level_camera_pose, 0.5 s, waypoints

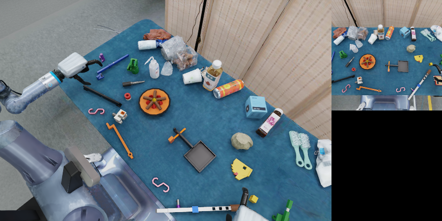R 217 650 14, 1 79 62, 38 -57 73, 93, tips -13 77 138, -21 154 144, -24 79 88, -41 80 79, -57 83 66. L -321 682 537, 55 83 10, 58 -47 67, 89, tips 5 79 141, 18 154 150, 19 78 80, 37 82 73, 54 83 64. Camera 850, 0 89 46, 100 0 0
R554662253501579562538443573093t500500500i500500500m500500500r500500500l500500500 L420671384555583510558453567089t500500500i500500500m500500500r500500500l500500500

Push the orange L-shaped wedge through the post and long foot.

R543669268496586551514450586076t501505496i499493501 L422680382532594513559469574064t499508494i501488501
